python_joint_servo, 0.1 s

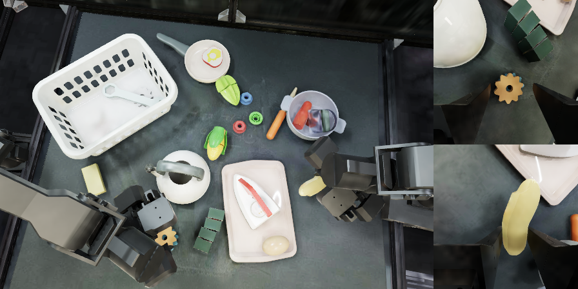R joints 10 75 31 -33 5 -49, 12 -247 44, 9 24 -97, 64 73 24, 29. L joints -32 104 67 -31 -9 -59, -139 95 51, -1 -39 -92, -80 -55 24, 60. Camera -115 -6 712, 27 1 -96, 10 -100 2
right.servo_j([0.170, 1.307, 0.548, -0.572, 0.094, -0.855])
right.gripper.move(0.029)
left.servo_j([-0.559, 1.813, 1.168, -0.548, -0.149, -1.022])
left.gripper.move(0.060)

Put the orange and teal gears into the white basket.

right.servo_j([0.173, 1.324, 0.558, -0.581, 0.097, -0.865])
right.gripper.move(0.015)
left.servo_j([-0.554, 1.858, 1.231, -0.617, -0.132, -1.032])
left.gripper.move(0.077)
